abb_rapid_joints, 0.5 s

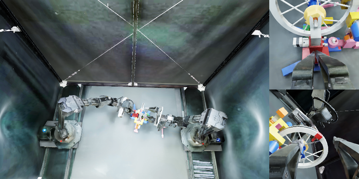R joints -26 2 65 -13 -69 -50, 137 -90 182, 24 97 1, 56 -14 82, 55. L joints 36 23 26 -98 40 131, 173 -10 68, -20 -83 -52, -97 24 -1, 0. Camera -202 5 1269, 43 -2 -90, 2 -100 3
T_ROB_R: MoveAbsJ [-26.5,2.2,65.2,-12.6,-69.0,-50.0], vmax, fine, tool0;
T_ROB_R: g_MoveTo 55.4;
T_ROB_L: MoveAbsJ [35.6,22.7,25.7,-97.6,39.6,130.8], vmax, fine, tool0;
T_ROB_L: g_MoveTo 0.0;

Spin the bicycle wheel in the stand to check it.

T_ROB_R: MoveAbsJ [-25.7,4.6,61.7,-11.9,-67.5,-50.0], vmax, fine, tool0;
T_ROB_R: g_MoveTo 55.9;
T_ROB_L: MoveAbsJ [35.3,22.7,25.8,-97.9,39.6,131.2], vmax, fine, tool0;
